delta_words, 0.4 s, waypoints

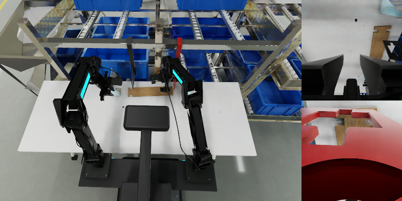R 63 939 602, -25 97 6, -1 6 -100, 83. L -220 785 462, 33 94 0, 3 -1 100, 29. Camera 1004, -1 89 46, 100 1 0

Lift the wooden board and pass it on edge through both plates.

R right 3 down 9 near 4 tipnear 2 ccw 2 open 1 L right 2 up 1 near 1 tipright 1 open 1
